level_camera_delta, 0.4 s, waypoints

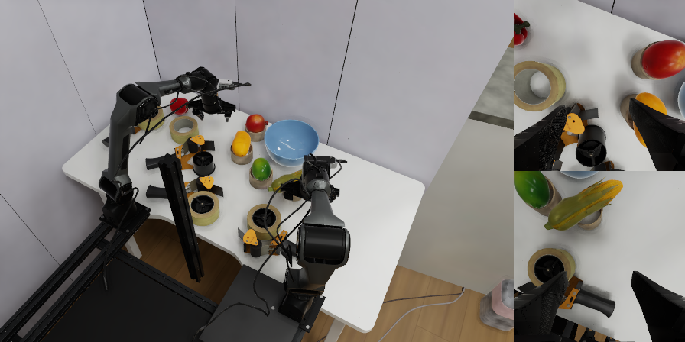R 156 970 693, 4 94 33, 99 -1 -11, 89. L -147 1005 1073, 5 97 26, 99 -2 -11, 87. Camera 1144, 0 77 63, 100 -1 0

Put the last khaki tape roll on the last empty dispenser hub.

R518482492507510502501 L450522528497499502501
